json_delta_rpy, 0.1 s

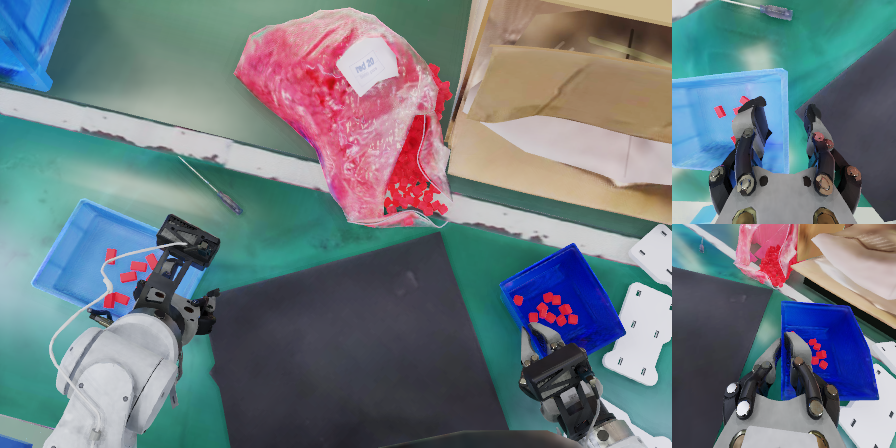R 259 -265 51, 92 22 -33, 27 -96 12, 3. L 405 148 42, 49 -23 -84, -60 -79 -14, 46. Camera 201 -2 1025, 25 -5 -97, -20 -98 0

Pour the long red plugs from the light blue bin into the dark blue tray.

{"right": {"position": {"x": -1.4, "y": 2.0, "z": 14.4}, "rotation": {"roll": 2.2, "pitch": 0.4, "yaw": 0.5}, "grip": 0.00}, "left": {"grip": 0.38}}
